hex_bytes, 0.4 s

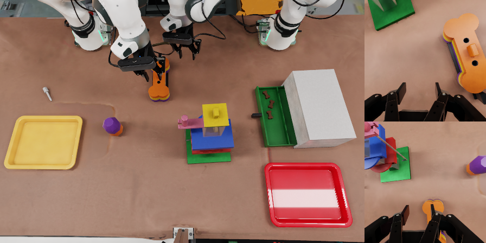R -132 769 479, 16 97 -20, -99 17 1, 50. L 4 884 663, 9 96 -26, -95 16 27, 62. Camera 1039, -2 93 35, 100 2 0

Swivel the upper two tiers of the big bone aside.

4B78BFAA16EF6EA7DF6DE499C7D6AE850C075CD6EA
